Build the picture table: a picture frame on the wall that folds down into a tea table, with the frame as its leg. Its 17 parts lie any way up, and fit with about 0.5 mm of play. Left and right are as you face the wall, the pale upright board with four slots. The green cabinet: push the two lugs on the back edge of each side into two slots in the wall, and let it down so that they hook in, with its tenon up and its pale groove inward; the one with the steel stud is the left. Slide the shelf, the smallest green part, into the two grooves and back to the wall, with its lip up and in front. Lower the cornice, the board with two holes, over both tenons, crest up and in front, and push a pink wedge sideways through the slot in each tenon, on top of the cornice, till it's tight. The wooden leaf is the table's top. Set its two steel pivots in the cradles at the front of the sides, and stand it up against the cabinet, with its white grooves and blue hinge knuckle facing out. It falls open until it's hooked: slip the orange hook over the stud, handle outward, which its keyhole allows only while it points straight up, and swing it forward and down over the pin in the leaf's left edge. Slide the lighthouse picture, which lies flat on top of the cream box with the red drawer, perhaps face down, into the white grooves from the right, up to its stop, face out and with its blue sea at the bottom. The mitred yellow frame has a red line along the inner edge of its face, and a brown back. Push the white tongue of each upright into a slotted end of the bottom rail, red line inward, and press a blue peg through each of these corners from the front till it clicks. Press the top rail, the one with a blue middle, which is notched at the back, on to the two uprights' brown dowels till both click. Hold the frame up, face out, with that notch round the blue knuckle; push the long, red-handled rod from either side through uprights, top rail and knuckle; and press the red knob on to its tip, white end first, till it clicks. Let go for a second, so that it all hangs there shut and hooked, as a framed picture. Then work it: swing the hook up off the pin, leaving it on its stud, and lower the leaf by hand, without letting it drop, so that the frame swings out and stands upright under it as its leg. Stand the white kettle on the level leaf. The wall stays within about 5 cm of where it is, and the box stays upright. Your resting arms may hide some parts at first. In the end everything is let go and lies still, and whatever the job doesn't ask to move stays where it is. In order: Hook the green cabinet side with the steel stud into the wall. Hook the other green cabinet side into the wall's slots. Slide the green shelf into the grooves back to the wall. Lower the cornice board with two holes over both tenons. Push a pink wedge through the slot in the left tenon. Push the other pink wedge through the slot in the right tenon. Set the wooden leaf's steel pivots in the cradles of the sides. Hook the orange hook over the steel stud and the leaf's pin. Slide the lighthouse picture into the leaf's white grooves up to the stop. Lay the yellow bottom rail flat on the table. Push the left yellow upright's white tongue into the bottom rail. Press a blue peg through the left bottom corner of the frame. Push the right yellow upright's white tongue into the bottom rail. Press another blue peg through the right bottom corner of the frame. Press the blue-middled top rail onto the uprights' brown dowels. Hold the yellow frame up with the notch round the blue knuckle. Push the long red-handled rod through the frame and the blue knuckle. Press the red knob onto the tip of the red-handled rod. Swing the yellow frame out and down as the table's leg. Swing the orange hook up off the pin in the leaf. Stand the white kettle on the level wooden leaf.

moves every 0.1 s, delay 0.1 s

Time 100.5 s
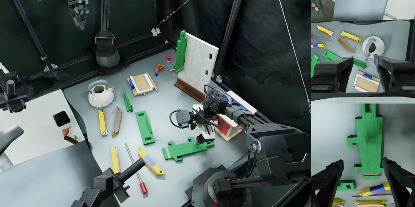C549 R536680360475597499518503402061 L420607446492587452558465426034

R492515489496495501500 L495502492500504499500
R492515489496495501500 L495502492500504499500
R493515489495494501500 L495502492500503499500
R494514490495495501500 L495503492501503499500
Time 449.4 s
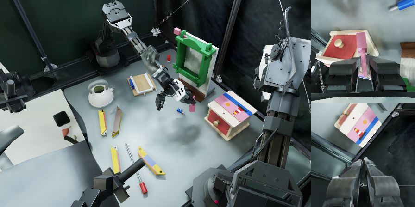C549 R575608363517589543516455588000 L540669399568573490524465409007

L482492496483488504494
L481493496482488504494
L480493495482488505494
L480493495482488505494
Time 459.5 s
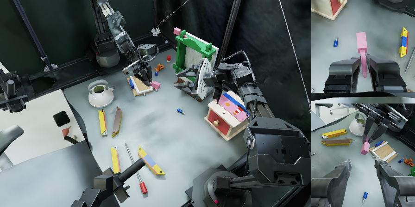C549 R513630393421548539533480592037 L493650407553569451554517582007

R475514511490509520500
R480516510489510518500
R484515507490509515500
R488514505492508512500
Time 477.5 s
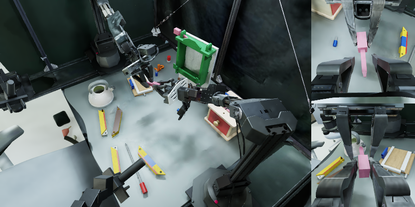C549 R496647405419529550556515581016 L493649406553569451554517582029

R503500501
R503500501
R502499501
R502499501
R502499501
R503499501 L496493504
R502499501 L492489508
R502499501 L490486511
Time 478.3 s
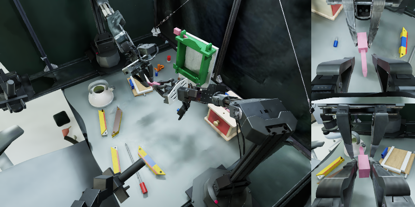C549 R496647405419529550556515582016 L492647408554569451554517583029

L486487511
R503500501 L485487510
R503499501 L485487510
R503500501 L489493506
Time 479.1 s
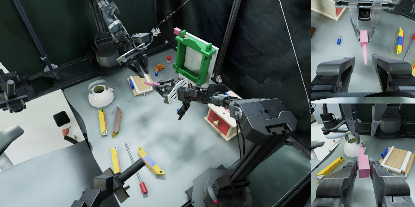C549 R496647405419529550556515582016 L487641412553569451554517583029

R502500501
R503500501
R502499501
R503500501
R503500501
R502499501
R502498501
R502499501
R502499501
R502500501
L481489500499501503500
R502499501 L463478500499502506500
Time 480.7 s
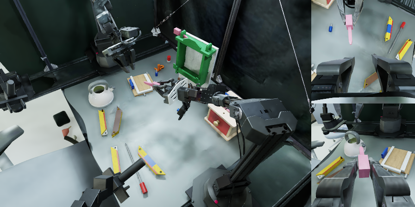C549 R496647405419529550556515582016 L470633413543574449555522580029

R502499501 L464477506500504507500
R502499500 L465478506499504507500
R502499501 L465478508500505507500
R502500501 L465479510500505507500
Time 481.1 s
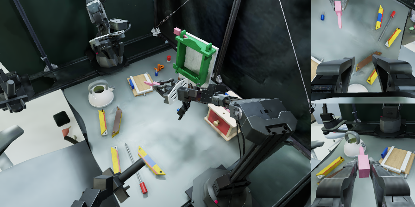C549 R496647405419529550556515581016 L457627416534578448558527577029

R502500501 L465480511500506507500
R503500501 L466481513501506507500
R502500501 L466481515502506507500
L466482515502507507500
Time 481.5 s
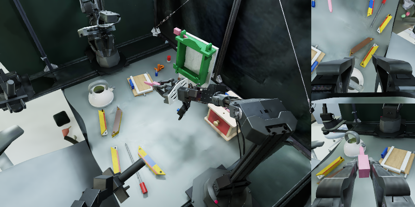C549 R496647405419529550556515581016 L445621421523582447561530574029

L467483517502507507500
L468483519502508507500
R501498501 L469483519502508506500
R502500501 L469483521502508506500
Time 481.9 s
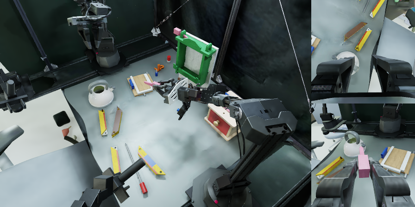C549 R496647405419529551556515581016 L434616428511585448565533568029

L470484522502509506500
L472486521503508506500
L482490514502505504500
L486492512502505503500
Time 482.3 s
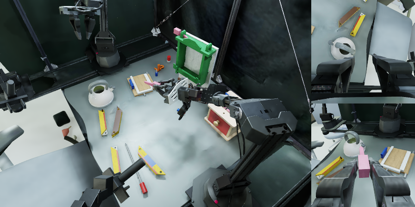C549 R496647405419529551556515581016 L424611436501586450570536562029

L488492512502504503500
L488493510502504503500
L489494508502504503500
L491495506501503502500
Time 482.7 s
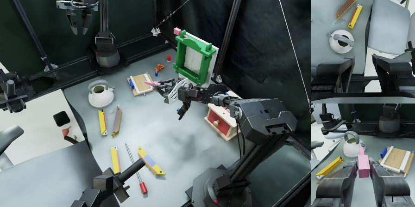C549 R497647405419529551556515581016 L420609441496587451571537560029

L492496505501503502500
L493496504
L494496503501501501500
L494497503501502502500
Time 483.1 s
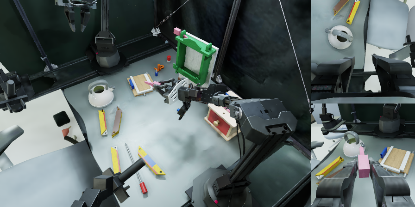C549 R497647405419529551556515581016 L418608444493587452573537557029

L495496502
L497498500
L499499498
L499499497
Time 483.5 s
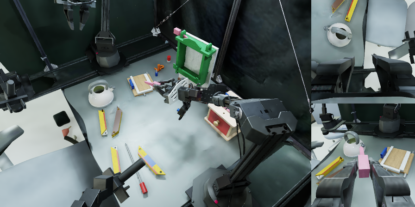C549 R497647405419529551556515581016 L417607445491587452573538556029

L499499497
L499499497
L499500497
L500499497
L500500496
L500499496
L500500496
L500500496
L500500496
L500500497
L500500496
L499499497
L500499497
R513494494 L500500497
R525489487 L500500498
R535489482500501501490 L500500497
R525496487 L500500497
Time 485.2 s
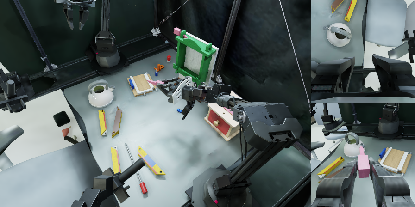C549 R503642402419528552557515581016 L417607445491587452573538556029

R528488496501501501490 L500500497
R535478504502502501490 L500500497
R546468515503504501490 L500501497
R548461522505505500490 L500500498
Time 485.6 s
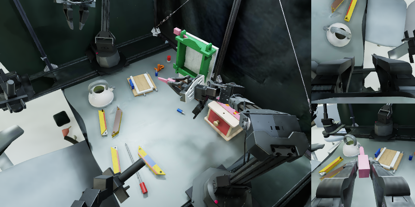C549 R516635403420525554559514580016 L417607445491587452573538556029

R546460524505505500490
R545460523506504499490
R547462521505504498490
R550464520504505498490
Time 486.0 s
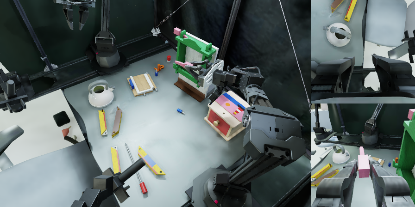C549 R532621410423522560563509577016 L417607445491587452573538556029

R553466517503506497490
R555468515503506496490
R550475510502506496490
R544483507501505496490
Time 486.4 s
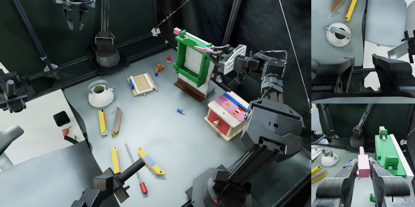C549 R550609415429523567569503572016 L417607444491587452573538556029

R537487505500504497490
R528491504500503498490
R518503503
R511513503500502499490
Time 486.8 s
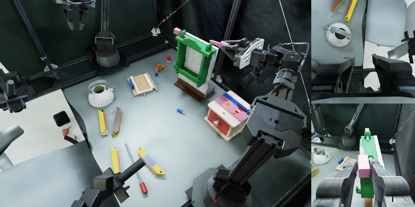C549 R560605415432524569572501570016 L417607444491587452573538557029

R508517503
R506518502
R506517502
R506516502
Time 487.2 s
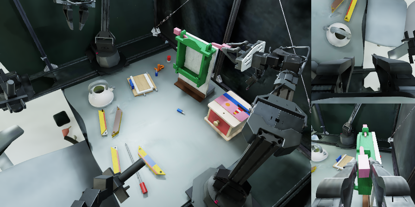C549 R561609415433525570572499570016 L417607444491587452573538557029

R506515502
R505515502
R505514502
R504513502
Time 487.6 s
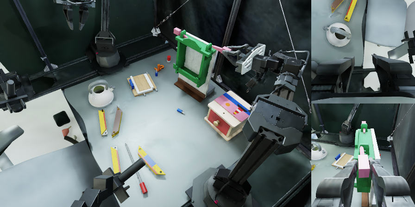C549 R562612415433525570572499569016 L417607444491587452573538557029

R503510502
R503507502
R502506502
R503506502
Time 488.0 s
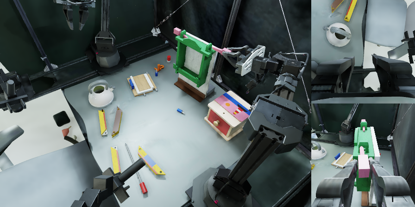C549 R563613415433525570572499569016 L417607444491587452573538557029

R503506502
R502504501
R501502501
R500502500
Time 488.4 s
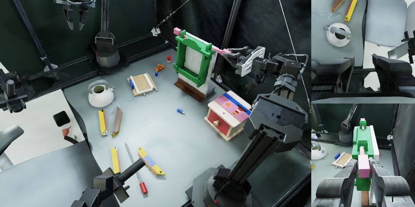C549 R563614415433525570572500569016 L417607444491587452573538557029

hold
hold
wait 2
R498502502
R497505503500501500490
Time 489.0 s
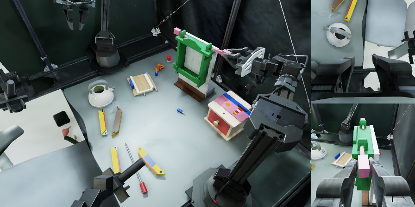C549 R563615415433525570573500569016 L417607444491587452573538557029

R496504503
R495504503
R493504504
R493504504
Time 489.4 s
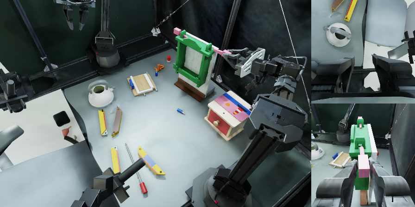C549 R564616416435525572574500567016 L417607444491587452573538557029

R493503502
R495501501
R495501501
R496500501
R495500500
R496501501
R496500500
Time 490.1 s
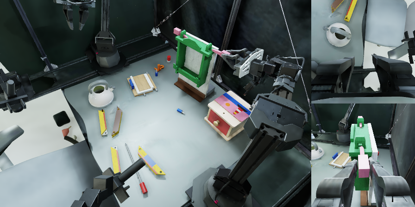C549 R563617417435525571574500568016 L417607444491587452573538557029

R496500500
R496500500
R497500500
R497500500
R496499500
R497499500
R498500501
hold
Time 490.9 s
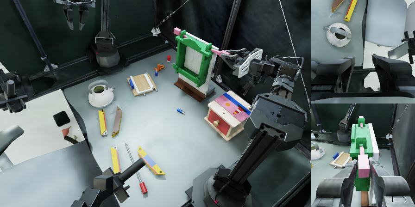C549 R562617417434525571573500568016 L417607444491587452573538557029

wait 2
R497499499
R497499498
R497499498
R499498498
R499496498
R499497499
R498498499
R499497498
R499497499
R499497498
R499498499
R499498499
R499496499
R499496498
R499497498
R499497498
R499497499
R499497499
R499498499
R499497499
R499497498
R499497499
R497498501
R495498503
R495497503
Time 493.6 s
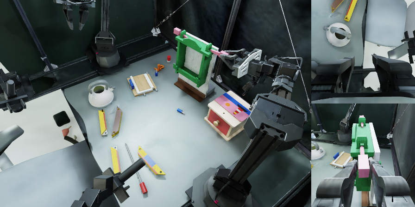C549 R561617417434525571573501568016 L417607444491587452573538557029

R494498503
R494497504
R496498504
R495499505
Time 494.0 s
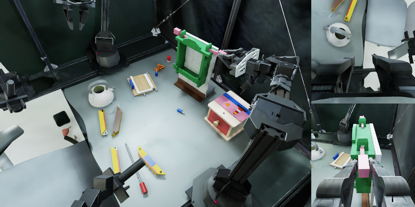C549 R560617418434525571574500568016 L417607444491587452573538557029

R494498506
R495497505
R496497503
R496497502
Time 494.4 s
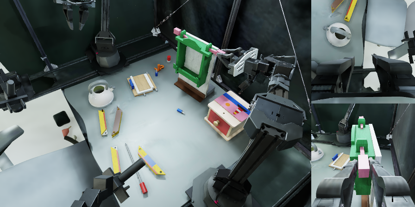C549 R559618420435525572574500567016 L417607444491587452573538557029

R497498502
R498498501
R498498501
R498498501
R498497500
R498497500
R498498500
R498498501
R498498501
R498498500
R498498500
R499498500
R498497500
R498498500
R499497500
R498498500
R498498500 L502505496502494505500
R498498500 L504508493502487510500
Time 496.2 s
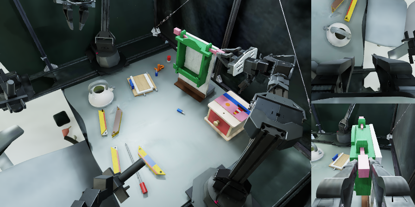C549 R559617420435525571574500568016 L417607444490587452571539558029

R499498500 L507510490503483514500
R498497500 L507513489503482515500
R498498500 L508513489503482515494
R499498500 L508511489502483514494
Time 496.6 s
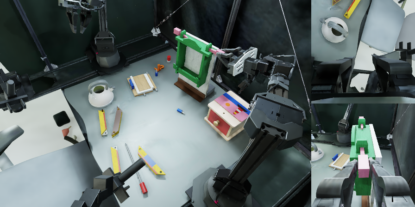C549 R559617420434525571574500568016 L420610440486586452549548572027

R499498500 L509510489502483514494
R499498500 L509510489501482515500
R499498500 L510510490501482515500
R499498500 L511510490501482515500
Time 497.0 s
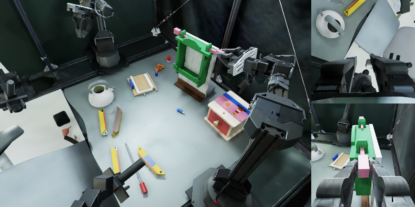C549 R559617420434525571574500568016 L424612436482584449523554581022

R498498500 L512509490501482515495
R499498500 L513508490500482515495
L514506490499482515495
L515506490499482515500
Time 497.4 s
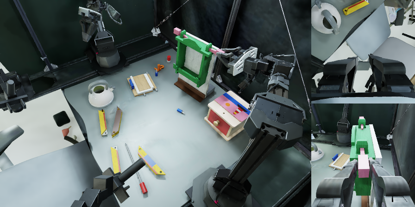C549 R559617420434525571574500568016 L429614433480580444494556583016

R498499500 L517506491499482515500
L517505492499482515500
L518505493498482515500
R499498500 L519504493497482515500
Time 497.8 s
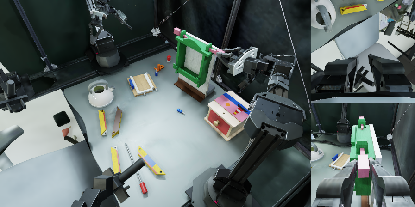C549 R559617420434525571574500568016 L436615430480576438466554577015

L520503493497482515494
L521502494497482515494
L521503495497482515500
L522502496496482515500
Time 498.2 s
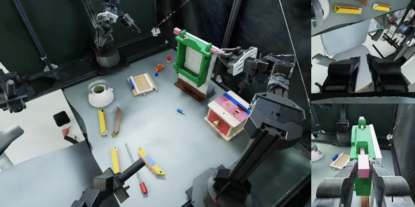C549 R559617420434525571574500568016 L444616428483570431441549564009

L524502497496481515500
L524502498496481515500
L525501500495482514500
L526501501494482514500
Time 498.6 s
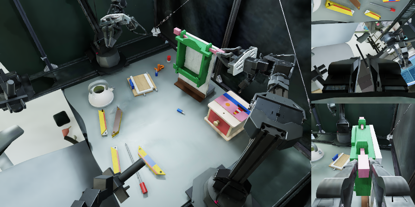C549 R559617420434525571573500568016 L454616427488564424420540545009

L527501502494482514500
L527500502494481514500
L527500504494481514491
L528500506493482514491
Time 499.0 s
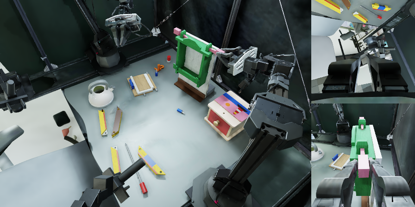C549 R559617420434525571573500568016 L464616428498557418407529522001

L529501508492482514500
L530500508492481514500
L529500510492481514500
L529500511492481513500
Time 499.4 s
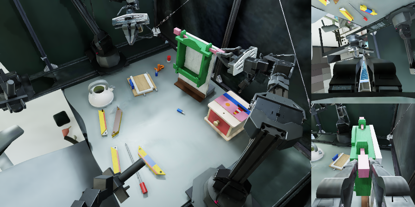C549 R559617420434525571573500568016 L476615432509550414401515498000

L529500514491482513500
L529501515491482513500
L529501517490481513500
L529501518490481513500
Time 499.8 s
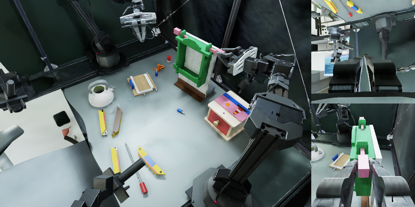C549 R559617420434525571573500568016 L487615438523544413403500475000

L529501520489481512500
L529501522489481512500
L528501524488481512500
L527501525488482512500
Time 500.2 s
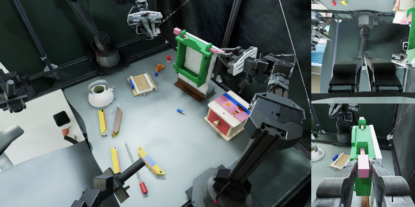C549 R559617420434525571573500568016 L498616446538537415413484454000

L526502527488482511500
L525502528488481511500
L522502528488482510500
L518501525489485508500
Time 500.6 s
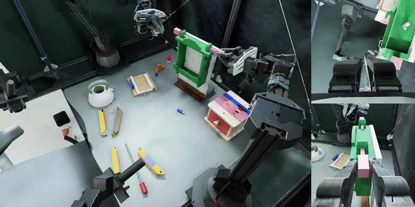C549 R559617420434525571573500568016 L507616456553532421428468439000

L514502521490488507500
L508502512493493505500
L506502509494494504500
L505502508494494504500
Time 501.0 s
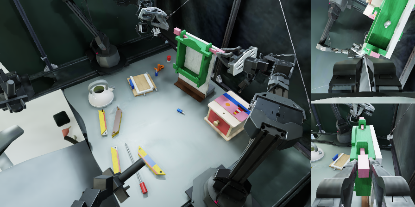C549 R559617420434525571573500568016 L511617462560529425436460434000

L505501510494494504500
L504501509494495504500
L503501507494496504500
L502501506495496503500
